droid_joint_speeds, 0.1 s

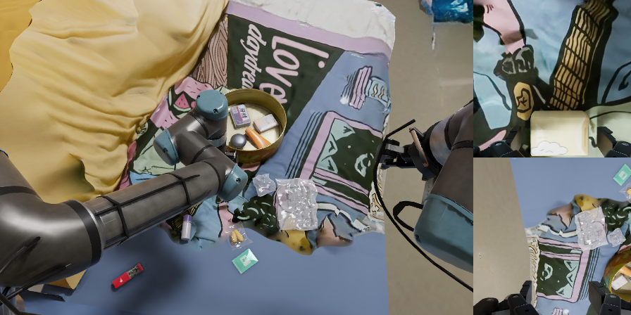R joints 68 -107 99 -101 -85 -13, 471 -328 388, 32 -4 -95, 14 99 1, 68. L joints 56 -59 95 -123 -87 -33, 602 82 20, 0 6 -100, 0 100 6, 87. Camera 140 -76 914, 49 9 -86, 18 -98 0

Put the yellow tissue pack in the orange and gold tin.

[0.00, 0.00, 0.00, 0.00, 0.00, 0.00, 0.22, 0.00, 0.00, -0.01, 0.01, 0.00, 0.00, 0.00]
